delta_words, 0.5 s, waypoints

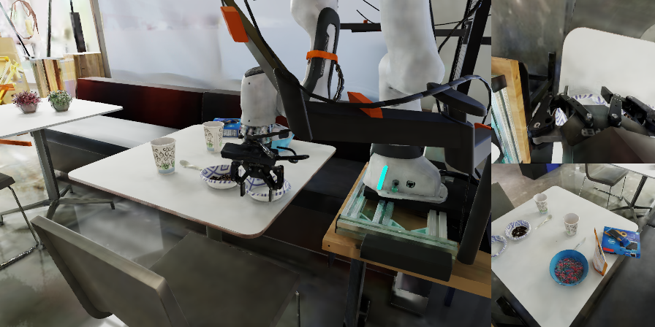R 31 429 798, 1 100 1, -93 0 37, 80. Camera 464, 0 38 93, 100 0 0

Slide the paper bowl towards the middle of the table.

R right 31 down 18 away 38 ccw 6 close 1
